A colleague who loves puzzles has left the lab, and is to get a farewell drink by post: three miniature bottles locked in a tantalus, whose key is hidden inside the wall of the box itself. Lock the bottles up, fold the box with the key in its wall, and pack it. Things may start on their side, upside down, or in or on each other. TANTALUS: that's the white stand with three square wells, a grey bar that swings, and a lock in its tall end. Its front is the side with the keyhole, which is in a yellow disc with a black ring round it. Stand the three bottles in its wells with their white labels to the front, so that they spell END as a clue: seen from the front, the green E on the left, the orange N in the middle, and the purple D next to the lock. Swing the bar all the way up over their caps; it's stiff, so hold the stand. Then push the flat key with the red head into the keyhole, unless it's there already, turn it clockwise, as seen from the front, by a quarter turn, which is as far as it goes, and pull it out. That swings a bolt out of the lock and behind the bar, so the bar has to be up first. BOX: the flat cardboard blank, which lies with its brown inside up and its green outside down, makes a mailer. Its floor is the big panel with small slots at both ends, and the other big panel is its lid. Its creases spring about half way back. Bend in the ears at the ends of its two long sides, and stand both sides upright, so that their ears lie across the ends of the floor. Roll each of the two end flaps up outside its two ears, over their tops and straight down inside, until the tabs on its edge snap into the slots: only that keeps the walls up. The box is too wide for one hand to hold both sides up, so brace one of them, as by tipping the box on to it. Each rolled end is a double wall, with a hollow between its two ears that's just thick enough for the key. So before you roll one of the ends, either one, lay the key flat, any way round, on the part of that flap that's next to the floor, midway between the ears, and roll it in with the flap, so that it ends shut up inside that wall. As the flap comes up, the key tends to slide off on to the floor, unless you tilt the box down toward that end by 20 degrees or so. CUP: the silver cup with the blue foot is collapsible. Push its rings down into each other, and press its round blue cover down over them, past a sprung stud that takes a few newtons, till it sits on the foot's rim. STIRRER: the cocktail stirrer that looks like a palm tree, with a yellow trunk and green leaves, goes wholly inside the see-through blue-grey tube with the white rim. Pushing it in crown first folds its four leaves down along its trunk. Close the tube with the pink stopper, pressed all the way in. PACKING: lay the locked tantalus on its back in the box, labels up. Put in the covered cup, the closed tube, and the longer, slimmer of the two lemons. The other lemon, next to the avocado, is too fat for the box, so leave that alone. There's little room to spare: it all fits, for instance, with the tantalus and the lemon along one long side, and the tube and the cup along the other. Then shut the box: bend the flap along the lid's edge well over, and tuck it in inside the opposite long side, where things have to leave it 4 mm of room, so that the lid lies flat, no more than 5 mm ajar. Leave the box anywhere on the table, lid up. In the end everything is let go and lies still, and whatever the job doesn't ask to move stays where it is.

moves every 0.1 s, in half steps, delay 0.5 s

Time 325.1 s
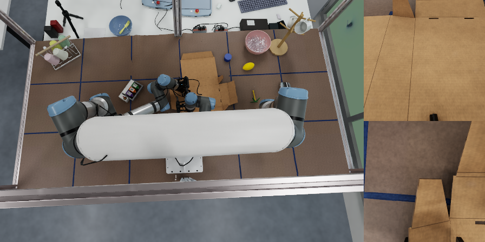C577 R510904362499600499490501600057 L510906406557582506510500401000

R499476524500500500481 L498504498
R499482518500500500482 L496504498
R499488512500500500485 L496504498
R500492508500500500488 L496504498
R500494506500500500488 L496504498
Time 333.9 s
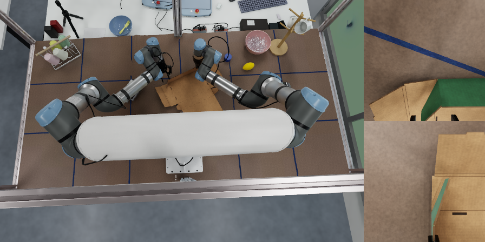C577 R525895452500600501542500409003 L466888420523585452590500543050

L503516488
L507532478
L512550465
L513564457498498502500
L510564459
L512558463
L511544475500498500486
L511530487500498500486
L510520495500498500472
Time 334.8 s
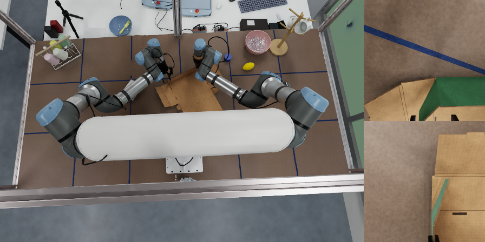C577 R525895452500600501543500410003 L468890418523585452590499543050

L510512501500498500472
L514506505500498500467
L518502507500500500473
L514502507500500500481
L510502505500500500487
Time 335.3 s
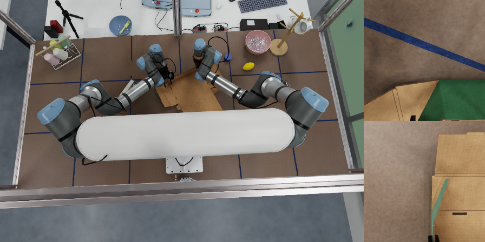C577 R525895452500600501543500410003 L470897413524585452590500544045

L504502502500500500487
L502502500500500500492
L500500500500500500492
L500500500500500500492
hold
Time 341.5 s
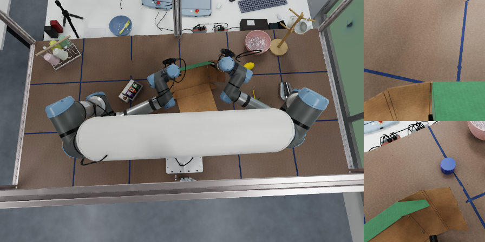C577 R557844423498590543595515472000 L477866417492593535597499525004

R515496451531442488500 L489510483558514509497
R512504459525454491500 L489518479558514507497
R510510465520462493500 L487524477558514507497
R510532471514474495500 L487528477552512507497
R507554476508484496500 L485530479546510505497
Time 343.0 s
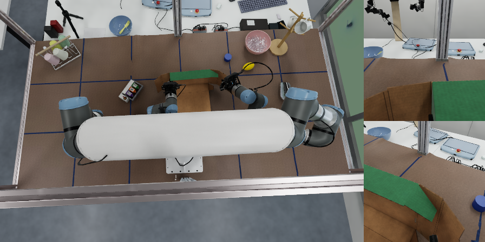C577 R564851403467569564587496549000 L475867413494547588600500507004

hold
hold
hold
hold
hold
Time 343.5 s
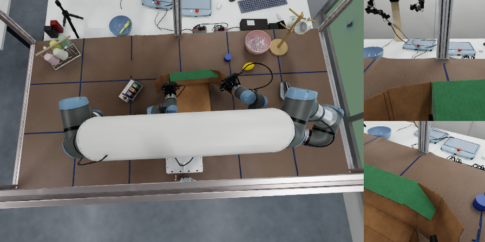C577 R564852403467569564587496549000 L474868413494546588600500507004

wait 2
R505500482494502500500 L507500482498500498497
R510502467490502499500 L512502463496500498497
R515504453488502499500 L515504449494500498497
R515506445486500499500 L518506439492500500497
R513504457490500497500 L513506451
R508504470492500500500 L508506464
R505502482 L503504478
R503502490 L501504488
R500500494 L500502494
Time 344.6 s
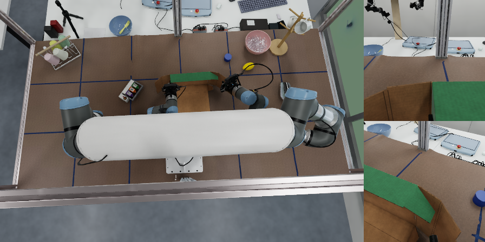C577 R565852400468571562587497549000 L475868410494548588600500507004

hold
hold
hold
hold
hold
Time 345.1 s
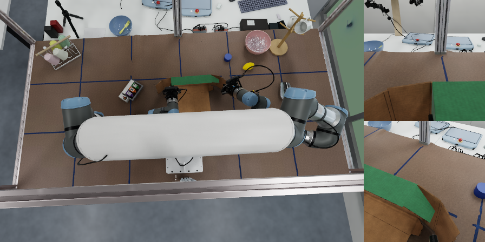C577 R567853396468574559587499549000 L477869405494550586600500507004

hold
R487508519504484500500
R472516536506470502500
R456526560510454505500
R444532575512442507500
R446532571512444509500
R452532563512448507500
R461540544510464505500
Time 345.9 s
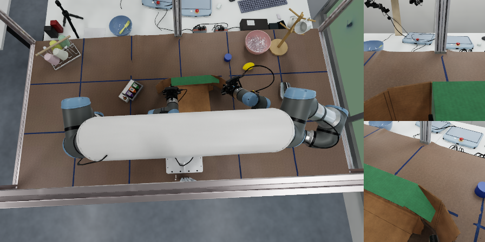C577 R566853396467574559587499550000 L477869404494550586600500507004

R468548530506476504500
R465556516504488502500
R457560508502494502500
R456552501
R456542499
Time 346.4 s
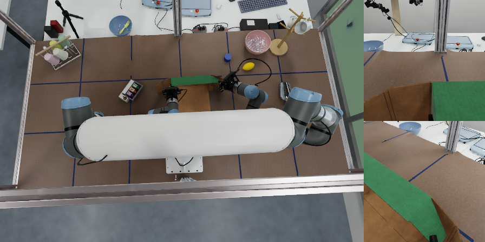C577 R559858405450570551571499571000 L477869404494550586600500507004

R492516500500488500500
R528492502500480500500
R556466507500468498500
R575448514502462498500
R577430522502452498500
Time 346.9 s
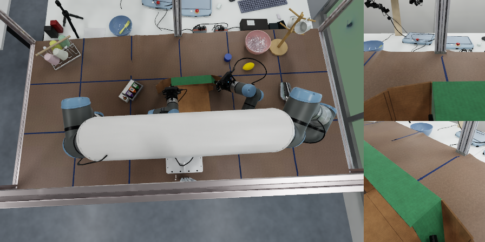C577 R553866407446568549565498576000 L477869404494550586600500507004

R574418528502446498500
R560426534502446498500
R546438537502450498500
R532458542502450498500
R523474547502450498500
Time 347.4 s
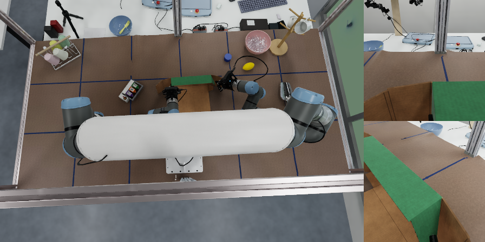C577 R557864407441569542556498583000 L477869404494550586600500507004

R515488551502448498500
R511496555502448498500
R507508548502454498500
R505516544500460500500
R500546534500472500500
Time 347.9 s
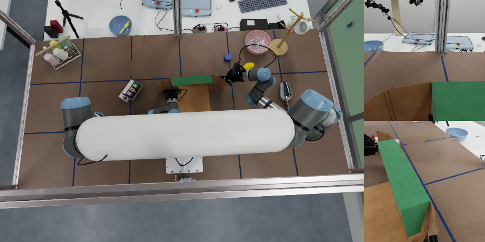C577 R565855412432569525532497595000 L477869404494550586600500507004

R497572524500480500500
R493604518502484500500
R489628511502488500500
R488644507502488500500
R486650507500490500500
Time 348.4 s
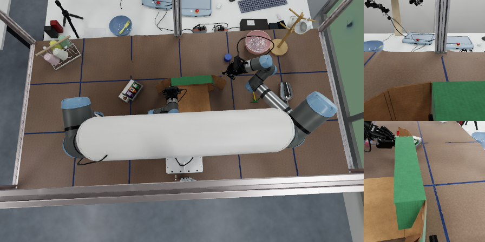C577 R567855419429570508508497600000 L477869404494550586600500507004

R488630505500492500500
R490608505500492500500
R487572487500508500500
R484544471500524502500
R479524455500540502500
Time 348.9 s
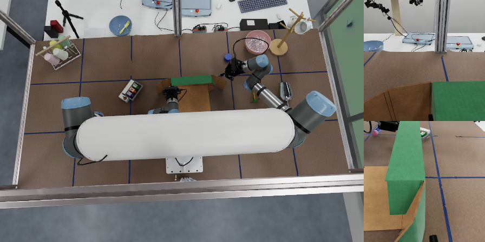C577 R566871421429570502499497600000 L477869404494550586600500507004

R475510444500554502500
R469502442500566502500
R465498442500576502500
R463496448500580502500
R463494452500582504500
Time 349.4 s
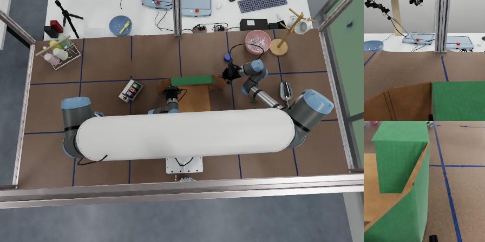C577 R564886420429570503501497600000 L477869404494550586600500507004

R462492460502582504500
R460492466502582504500
R464492472502574504500
R467492478502566502500
R475494479500550502500
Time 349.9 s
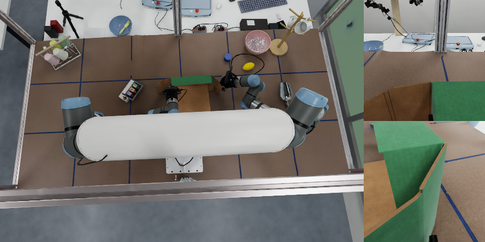C577 R559887412433569526534497594000 L477869404494550586600500507004

R483496479500536502500
R488498467500522502500
R493500453500514500500
R493500455500508500516
R490500459500504500516
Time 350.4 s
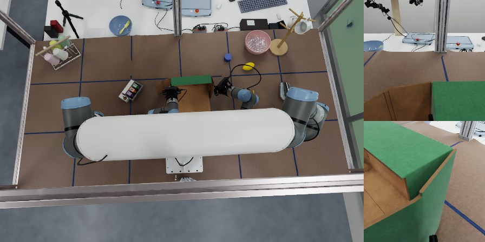C577 R553886407448568551568498573000 L477869404494550586600500507004

R483500479500502500530
R476500497500500500530
R473500516502508500523
R468498528502518500521
R472500538500530502514
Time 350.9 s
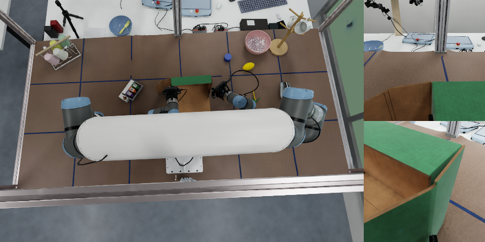C577 R551886402454568557577499564000 L477869404494550586600500507004

R473500545500540502513
R479500543500556502500
R484498539500568502500
R488496535500570502494
R494494534502568502494
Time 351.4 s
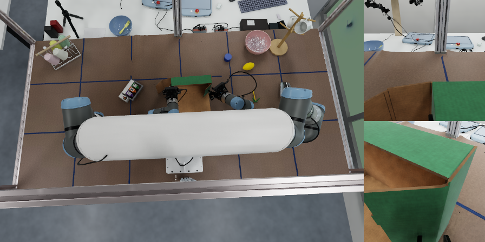C577 R548886402456568558579498561033 L477869404494550586600500507004

R498492534502562502491
R502492534502558502491
R506492532502542502483
R510492531502530502484
R509494525502516502487
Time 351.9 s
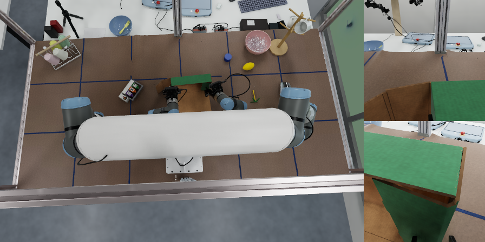C577 R545887408474569568593499536043 L477869404494550586600500507004

R509494519502510500487
R507496514502504500478
R503498510500502500479
R504498508500502500479
R502498506
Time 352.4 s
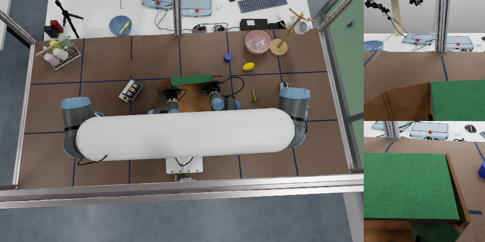C577 R545886412492568573599500511028 L477869404494550586600500507004

R500498504500500500490
R500498502500500500490
R500498502502500500490
hold
hold
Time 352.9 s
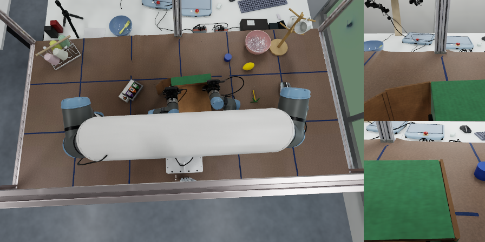C577 R546886414494568573600500508010 L477869404494550586600500507004

hold
hold
hold
R500502496
R500504496
R500502498
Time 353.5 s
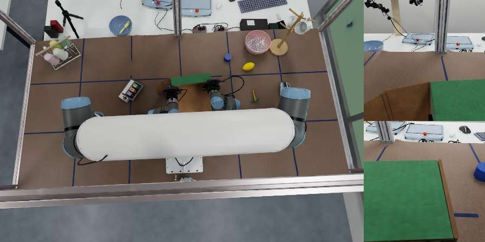C577 R546885414494568573600501508010 L477869404494550586600500507004

R500502498
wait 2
L500500500500500500527
L500500500500500500527
L500500500500500500527
L500500500500500500527
L500500500500500500518
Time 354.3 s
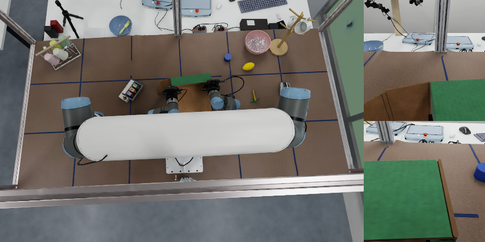C577 R546885414494567574600501508010 L477869404494550586600500507004

hold
hold
hold
hold
hold
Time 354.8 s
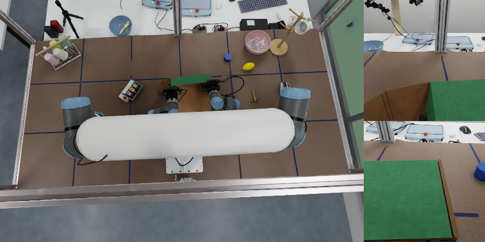C577 R546885414494568573600501508010 L477869404494550586600500507029

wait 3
L497488480500500500506
L494476458500500500506
L489464445502500500510
L485456441502500500510
L467440450502500500506
L450426459
L434420470
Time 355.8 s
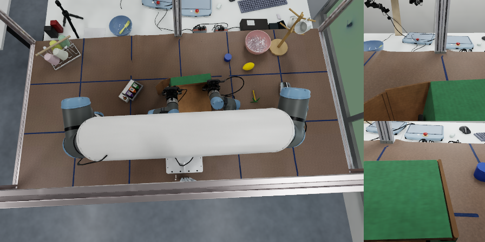C577 R547885414494568573600500508010 L477869404494550586600500507030

L421420477
L419438487486504503500
L418456491472508506500
R500480498488500497490 L406482499451514511500
R500458496476500497490 L394500504435520516500
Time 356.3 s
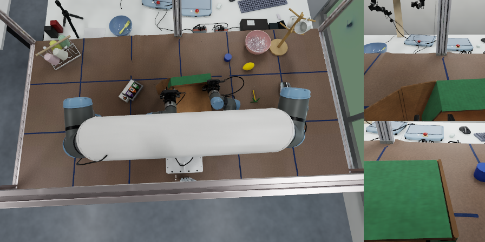C577 R547885414494568574600500508010 L473862396494550587600500507041

R503436488460502492490 L373516507419524519500
R505418480449504487490 L357526508407528523500
R508406470439506482490 L347532507398532524500
R510400463433508480490 L339532505392534526500
R513394457429508478490 L337532505390534526505
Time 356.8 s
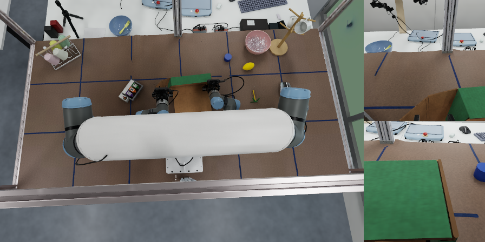C577 R547885414494568573600500508010 L461854394495558581600503504040

R513388455427508478490 L333532506388534526505
R513388455425510478490 L335528506388532524506
R513388455425510478490 L337526509388530524506
R510390459425512480490 L343526509388530524505
R508392460425514480490 L349526511388530524500
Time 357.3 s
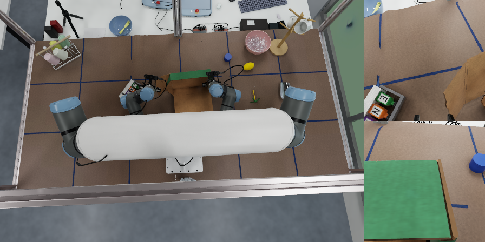C577 R547874412501585552600495506010 L440859395494589545598514485040

R506396464425514480490 L365530510403526518500
R504396468425514480490 L379534509417520515500
R500396470425516480490 L403546508441514509500
R500394472427516480490 L421558507464508506500
R498390474427518480490 L444562507480504503500
